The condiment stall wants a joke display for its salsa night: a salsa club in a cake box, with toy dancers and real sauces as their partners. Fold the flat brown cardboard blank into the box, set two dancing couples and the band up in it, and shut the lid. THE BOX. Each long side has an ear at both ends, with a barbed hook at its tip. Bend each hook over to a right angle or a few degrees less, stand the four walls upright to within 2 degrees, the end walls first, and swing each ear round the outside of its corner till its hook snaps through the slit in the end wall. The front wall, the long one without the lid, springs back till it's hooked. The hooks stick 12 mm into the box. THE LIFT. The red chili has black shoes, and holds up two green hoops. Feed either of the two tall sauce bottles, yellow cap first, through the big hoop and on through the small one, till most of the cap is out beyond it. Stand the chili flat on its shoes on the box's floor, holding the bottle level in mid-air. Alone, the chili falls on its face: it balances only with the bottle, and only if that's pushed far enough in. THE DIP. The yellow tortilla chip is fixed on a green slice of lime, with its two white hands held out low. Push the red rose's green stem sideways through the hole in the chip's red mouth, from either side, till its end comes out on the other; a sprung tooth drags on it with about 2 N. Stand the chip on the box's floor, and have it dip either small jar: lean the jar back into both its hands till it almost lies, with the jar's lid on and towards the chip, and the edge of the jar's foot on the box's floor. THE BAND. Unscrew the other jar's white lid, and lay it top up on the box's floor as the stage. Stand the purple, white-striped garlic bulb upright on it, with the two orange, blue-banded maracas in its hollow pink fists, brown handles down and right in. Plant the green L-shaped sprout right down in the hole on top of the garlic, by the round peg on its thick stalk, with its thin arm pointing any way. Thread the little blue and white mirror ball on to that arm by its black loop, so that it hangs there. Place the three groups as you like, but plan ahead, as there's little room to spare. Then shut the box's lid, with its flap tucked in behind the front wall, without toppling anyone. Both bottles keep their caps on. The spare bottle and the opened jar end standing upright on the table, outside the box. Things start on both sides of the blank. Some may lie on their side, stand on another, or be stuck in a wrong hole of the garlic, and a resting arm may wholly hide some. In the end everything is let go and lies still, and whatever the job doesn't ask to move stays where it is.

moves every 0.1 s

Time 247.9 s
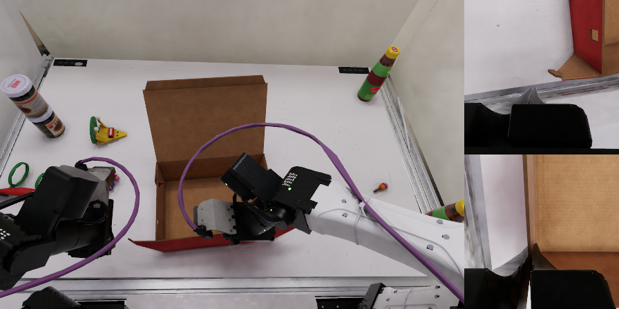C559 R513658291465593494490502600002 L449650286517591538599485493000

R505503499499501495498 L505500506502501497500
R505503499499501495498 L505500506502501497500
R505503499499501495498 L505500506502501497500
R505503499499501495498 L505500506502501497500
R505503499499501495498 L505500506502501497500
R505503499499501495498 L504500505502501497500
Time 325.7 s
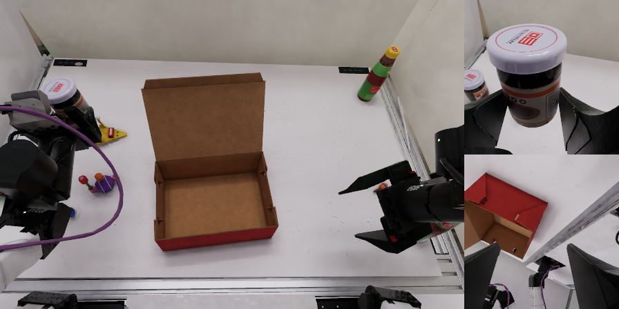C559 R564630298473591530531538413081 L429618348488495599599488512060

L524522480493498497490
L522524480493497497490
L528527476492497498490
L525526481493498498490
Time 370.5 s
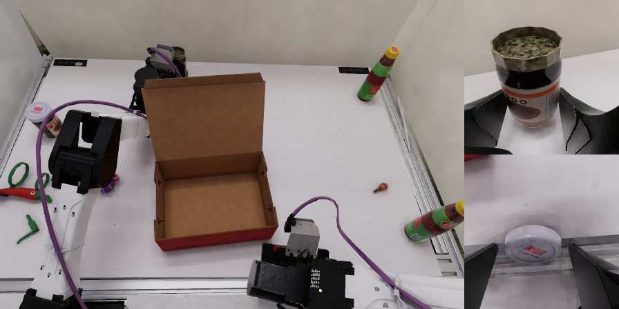C559 R537674275500591541599505489086 L468662425526502597597498474060

hold
R500501500500500500460
R500501500500500500460
R500500500500500500460
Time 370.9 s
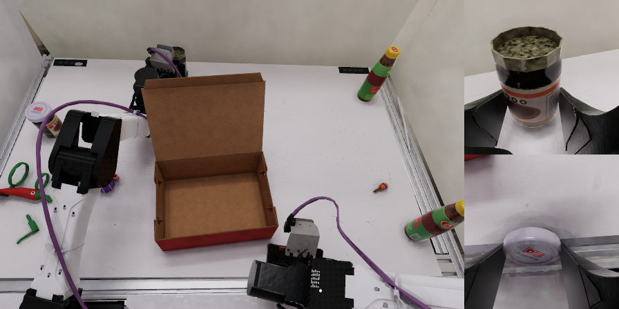C559 R537674275500591541599505489062 L468662425526502597597498474060

R501500500500500500460
R500500500500500500460
R500500500500500500460
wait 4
R500494497 L500501500
R500487493 L500503500
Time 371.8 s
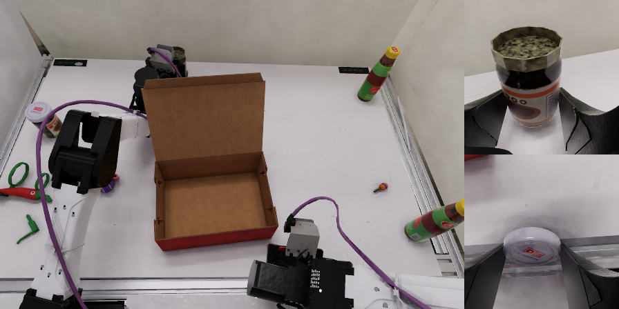C559 R537674275500591541599505489062 L468662425526502597597498474060

R500479491 L500505500
R498471490 L500507500
R495460491501501503490 L500509500
R496457490 L500511500
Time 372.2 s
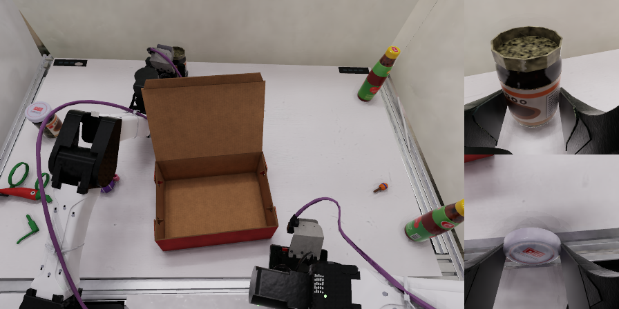C559 R538669274502589545599503490063 L468662425526502597597498474060

R495460487496501503490 L500511500
R497464485495501503490 L500512500
R504474487495501499490 L500512500
R504476487495501499490 L500513500
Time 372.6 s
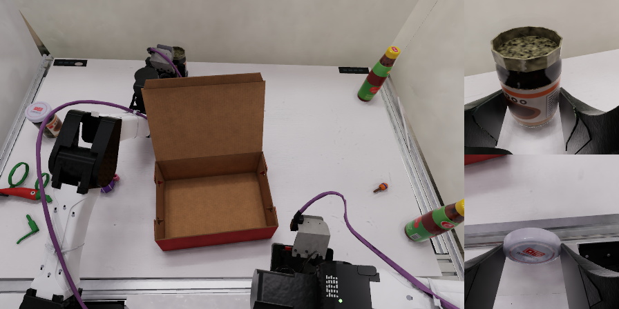C559 R537660273500589545599505490063 L468662425526502597597498474060

R500476489496501501490 L500513500
R499481490496501502490 L500513500
R499483490496501502490 L500513500
R498484491496501502490 L500514500
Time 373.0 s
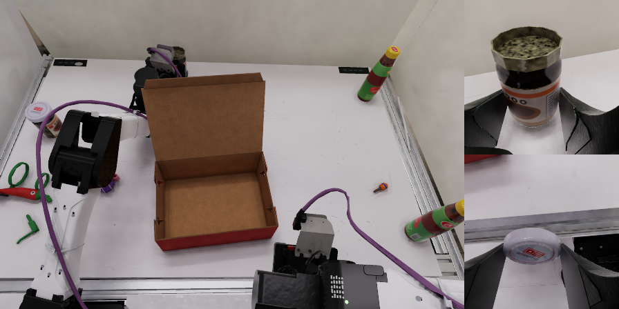C559 R538656272502590544599503490063 L468661425526502597597498474060

R496482491497501503490 L500514500
R496482491497501503490 L500515500
R496485491497501503490 L500512500
R497488492497501503490 L500510501
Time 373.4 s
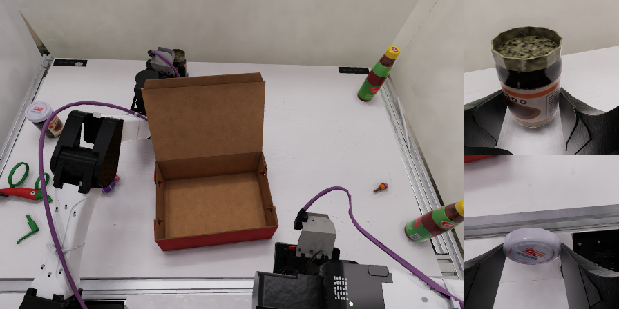C559 R538654271502590544599503490063 L468664425526502597597498474060

R497490493497501503490 L500509501
R496491493497501503490 L500510501
R495491493497500504490 L501509501
R495491493497500504490 L501507501
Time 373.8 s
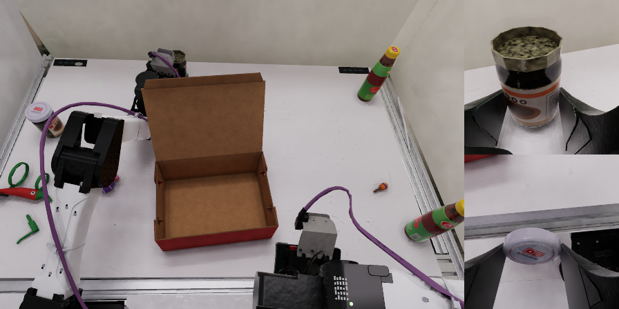C559 R538654271502590544599502490063 L468665425526502597597498474060

R495491493497500504490 L501505501
R495491493497500504490 L500505501
R495491493497500504490 L500505501
R495491493497500504490 L500505501
R495492494497501503490 L500505501
R497495495498501502490 L500505501
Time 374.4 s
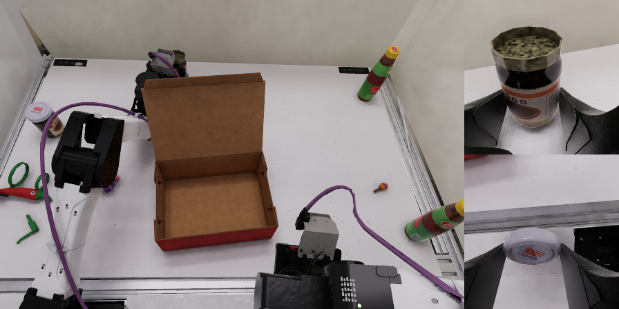C559 R537652270499591543599506490063 L468665425526502597597498474060

R499499497 L500505501
R501501498 L501503501
hold
hold
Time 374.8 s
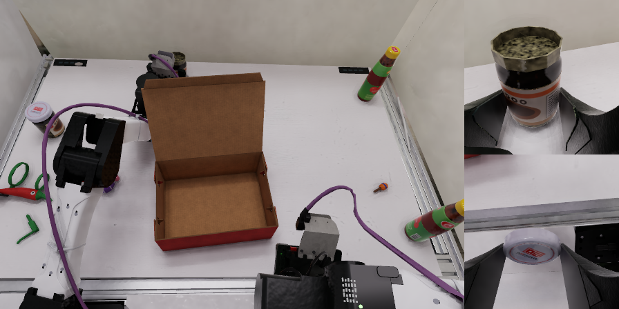C559 R537651270499591542599506489063 L468666425526502597597498474060

hold
hold
R500491501498498499490 L500500501
R500482502497496498490 L500501501
R499483506495489495490 L500502501
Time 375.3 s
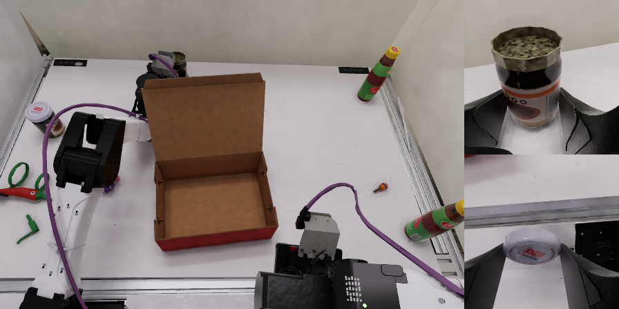C559 R536648269498591541599507491062 L468666425526501597597498474060

R500491509493484492490 L500503501
R501501512492478488490 L500504500
R498504513491475488490 L500505500
R490500516490472490490 L500506499
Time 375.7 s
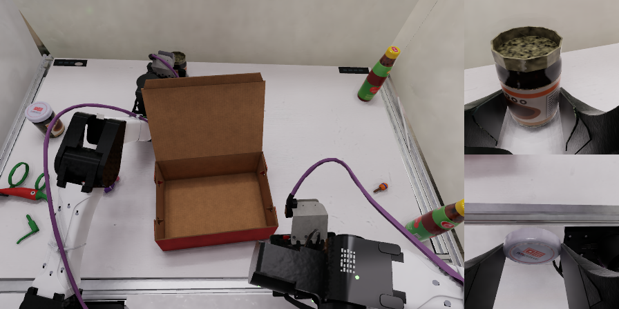C559 R537647273502594533600496504062 L468666425526501597597498474060

R485497520490472492490 L500507499
R481495524490471494490 L499507499
R480495526491470495490 L499508499
R480494529491470496490 L500508499
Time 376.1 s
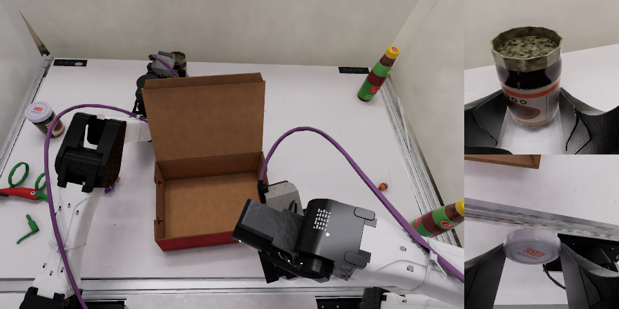C559 R533646279504597524596490527062 L468666425526500597597498474060

R479493531491470496490 L500508499
R478493533491470496490 L500508499
R479493534492470496490 L499508499
R481494534491470496490 L500508499
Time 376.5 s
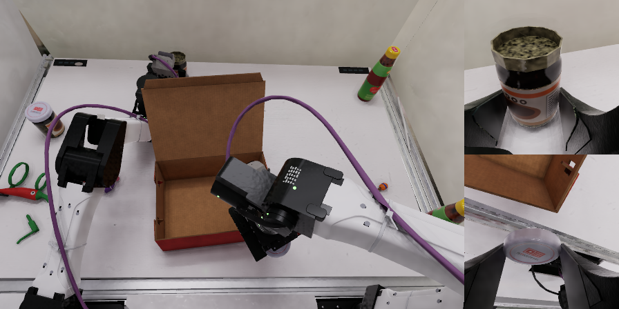C559 R525643289502598517586490549062 L468666425526500597597498474060

R483494534491470496490 L500508499
R485496534491470496490 L500508499
R487498532491470496490 L500508499
R492500522493477497490 L500508499
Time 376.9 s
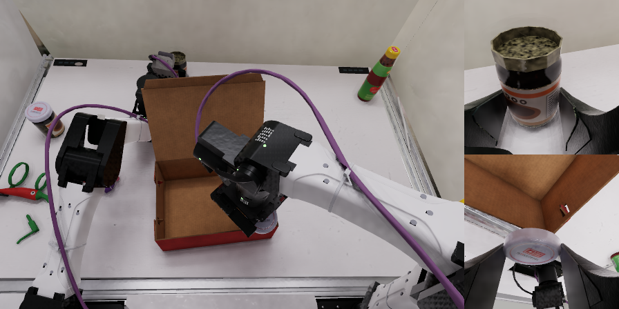C559 R519641299502599511572491569062 L468666426526500597597498474060

R494501520493479498490 L500508499
R496502517494481498490 L499508498
R494501520494482498490 L499508498
R496503516495486499490 L500507498
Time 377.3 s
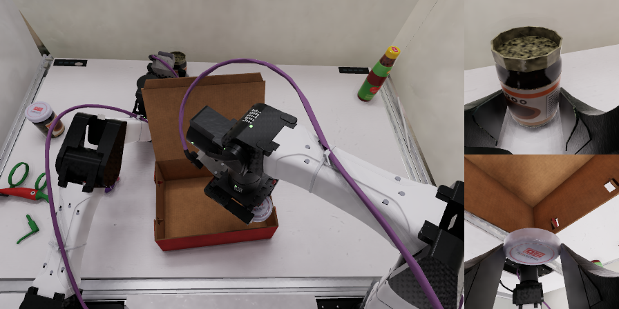C559 R517641304503600507559493580062 L468666426526499597597498474060

R497504513496487499490 L500507498
R499504511496488499490 L500507498
R498503512496489499490 L499507498
R496504513496490500490 L499507498
